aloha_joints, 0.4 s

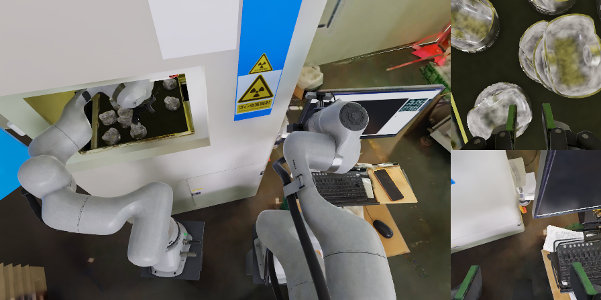R joints -2 -63 -7 -162 -3 127 -6, 349 -279 626, 46 1 -89, 3 -100 0, 86. L joints -90 -74 87 -121 93 83 -119, 524 459 390, -3 36 -93, 100 1 -3, 26. Camera -154 7 1365, 48 0 -88, 5 -100 2
[-1.578, -1.298, 1.525, -2.107, 1.615, 1.447, -2.075, 0.30, -0.036, -1.095, -0.124, -2.823, -0.047, 2.211, -0.097, 1.00]

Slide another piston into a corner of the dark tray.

[-1.580, -1.303, 1.571, -2.111, 1.641, 1.482, -2.084, 0.29, -0.036, -1.095, -0.124, -2.823, -0.047, 2.211, -0.097, 1.00]
